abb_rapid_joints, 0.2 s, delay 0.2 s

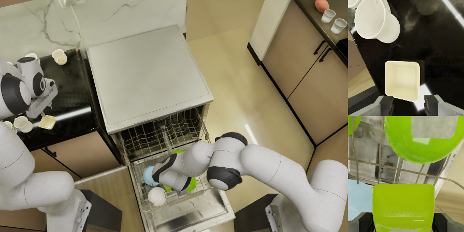R joints 65 80 10 -87 83 169 85, 163 46 -264, -25 31 -92, -83 -56 3, 61. L joints 9 19 10 -132 7 131 -20, 422 647 89, -36 3 -93, 92 -18 -36, 34. Camera -155 1 1207, 45 2 -89, 3 -100 -1
T_ROB_R: MoveAbsJ [64.6,80.4,10.4,-87.2,83.0,169.3,85.2], vmax, fine, tool0;
T_ROB_R: g_MoveTo 61.1;
T_ROB_L: MoveAbsJ [9.0,19.3,10.4,-131.7,6.9,131.4,-20.2], vmax, fine, tool0;
T_ROB_L: g_MoveTo 34.0;

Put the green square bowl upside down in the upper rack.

T_ROB_R: MoveAbsJ [65.4,81.4,10.0,-84.9,82.4,170.6,86.4], vmax, fine, tool0;
T_ROB_R: g_MoveTo 54.8;
T_ROB_L: MoveAbsJ [8.0,20.3,10.6,-130.3,8.5,133.5,-20.4], vmax, fine, tool0;
T_ROB_L: g_MoveTo 33.7;
